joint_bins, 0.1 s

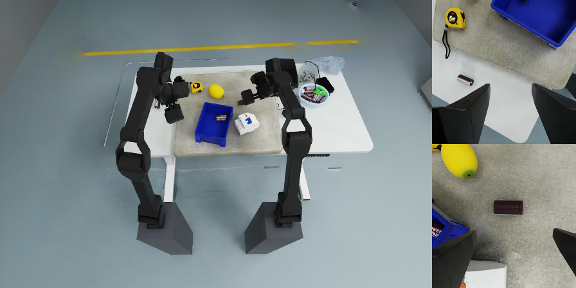R joints 3 124 112 -48 -15 -16, 530 -172 117, 45 29 -85, 42 -90 -9, 80. L joints -10 103 111 -76 1 61, 396 179 228, 37 -8 -93, -89 -33 -33, 43. Camera -192 8 920, 50 0 -86, -1 -100 -1

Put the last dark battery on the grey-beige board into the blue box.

129 132 130 129 127 129 233 128 128 128 128 128 128 131
